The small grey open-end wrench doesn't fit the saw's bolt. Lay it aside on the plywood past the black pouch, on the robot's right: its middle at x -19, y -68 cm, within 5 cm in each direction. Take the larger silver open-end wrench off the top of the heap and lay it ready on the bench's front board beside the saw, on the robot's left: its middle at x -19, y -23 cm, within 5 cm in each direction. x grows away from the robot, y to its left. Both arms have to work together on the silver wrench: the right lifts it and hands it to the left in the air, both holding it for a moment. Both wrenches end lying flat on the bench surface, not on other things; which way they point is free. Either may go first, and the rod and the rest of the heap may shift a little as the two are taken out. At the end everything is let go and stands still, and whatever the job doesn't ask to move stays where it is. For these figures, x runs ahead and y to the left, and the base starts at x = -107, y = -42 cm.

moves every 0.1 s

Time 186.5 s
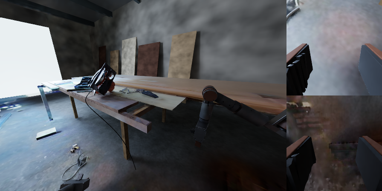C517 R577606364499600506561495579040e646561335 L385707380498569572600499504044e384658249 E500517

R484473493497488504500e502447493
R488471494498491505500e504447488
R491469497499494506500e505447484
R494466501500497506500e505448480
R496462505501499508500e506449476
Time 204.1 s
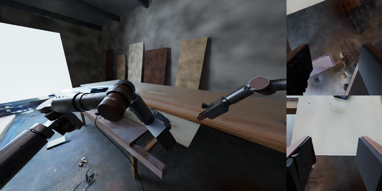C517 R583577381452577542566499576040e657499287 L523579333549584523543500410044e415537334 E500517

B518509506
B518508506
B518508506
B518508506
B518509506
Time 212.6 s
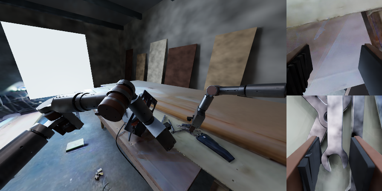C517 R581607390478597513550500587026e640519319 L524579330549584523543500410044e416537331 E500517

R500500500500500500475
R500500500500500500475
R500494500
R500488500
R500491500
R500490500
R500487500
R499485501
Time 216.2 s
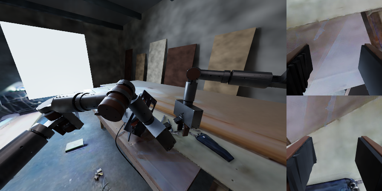C517 R549584353492600497479502598039e623514321 L524579330549584523543500410044e416537331 E500517

R500501503
R501500502
R501500502
R500500503
R500500503
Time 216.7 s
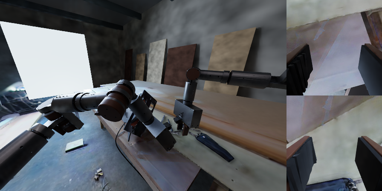C517 R550585355492600497479501598039e623514321 L524579330549584523543500410044e416537331 E500517

R500500502
R500500502
R501501502
R501501503
R500500503
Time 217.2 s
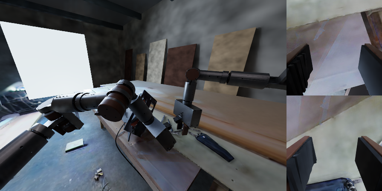C517 R550585356492600497479501598039e623515321 L524579330549584523543500410044e416537331 E500517

R500500502
hold
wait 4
R500501503500502502500e502500500
R498504511500507505500e507500499
R498507520500513509500e512499497
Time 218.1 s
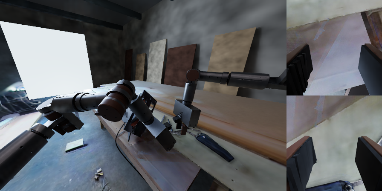C517 R549587359487599497485501599039e624515321 L524579330549584523543500410044e416537331 E500517

R500509529501519513500e517499495
R504508536501523515500e521499494
R509507539501523514500e520499494
R512504539502522513500e518499494
R512502532502519510500e515499495
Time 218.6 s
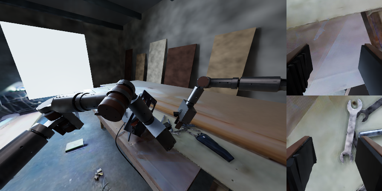C517 R551591379463592510525499597039e633515319 L524579330549584523543500410044e416537331 E500517

R509501520501512506500e509499497
R504500508500504503500e503500499
R502500502
hold
hold
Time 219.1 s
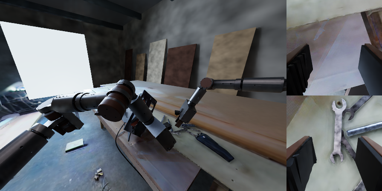C517 R552591382460591513532501595039e635515319 L524579330549584523543500410044e416537331 E500517

hold
R502515499499501496500e494500503
R507542497496504490500e483503509
R509547495496504489500e481504511
R505525497498502494500e491503506
R501505499
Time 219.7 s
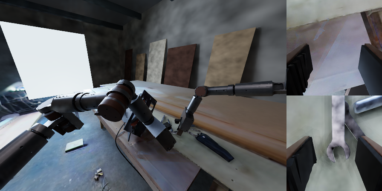C517 R556605381472595511537501593039e630516321 L524579330549584523543500410044e416537331 E500517

hold
hold
hold
R500501500500500499500
R499502500501499497500
R499502500501499496500
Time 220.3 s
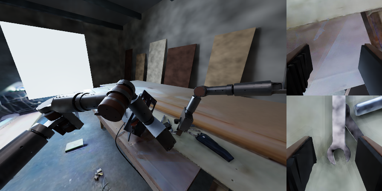C517 R555606381473596511536499593039e629516321 L524579330549584523543500410044e416537331 E500517

R499502499501500496500
R499502499501500497500
R499501500501500497500
R500502500
R500502500
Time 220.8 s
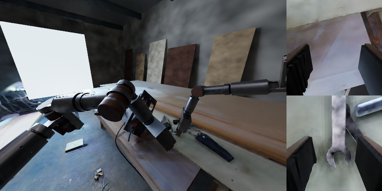C517 R555607381478597513536496593039e625515321 L524579330549584523543500410044e416537331 E500517

R500503500
R500502500
R500502500
R500502500
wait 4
R500501499
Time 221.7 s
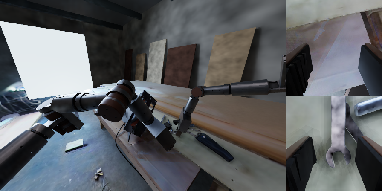C517 R555607381478597513536495593039e625515321 L524579330549584523543500410044e416537331 E500517

R500501498
R500501498
R500501499
R500501499
R500501499500500500492
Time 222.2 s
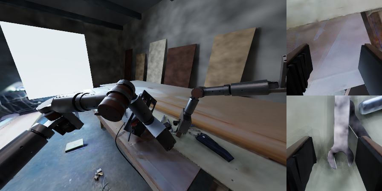C517 R555608380478597513536495593036e625515321 L524579330549584523543500410044e416537331 E500517

R500501500500500500492
hold
R500501500
hold
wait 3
R500501500500504500500
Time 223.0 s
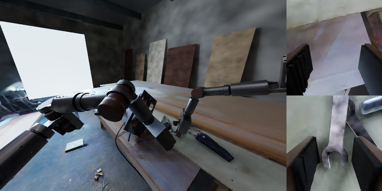C517 R555608380478597513537495593032e625515321 L524579330549584523543500410044e416537331 E500517

R501502500500509500500
R500501500500506500469
R500500500500501500469
R500499500500500500475
R500499500500500500475
R500500500500500500475
R500494500
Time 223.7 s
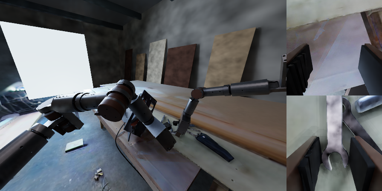C517 R555609381479597515544495590026e624514321 L524579330549584523543500410044e416537331 E500517

R500487500
R500485500
R500485500
R500485500
R500487501
